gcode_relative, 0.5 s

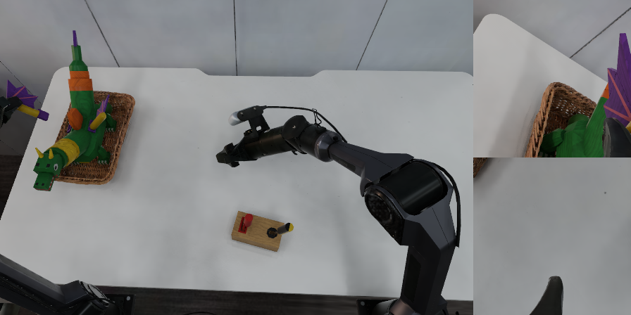R 378 33 115, 18 67 -72, 60 -66 -46, 75. L 449 551 232, 87 -22 -45, 12 -79 60, 17. Camera -3 -1 855, 44 3 -90, 1 -100 -3

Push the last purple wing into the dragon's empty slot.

T1 G91 G1 X0.0 Y0.0 Z0.0 A0.0 B0.0 C0.0 S75.2
T2 G91 G1 X2.2 Y-16.2 Z-36.5 A-1.8 B-0.5 C-1.7 S0.0
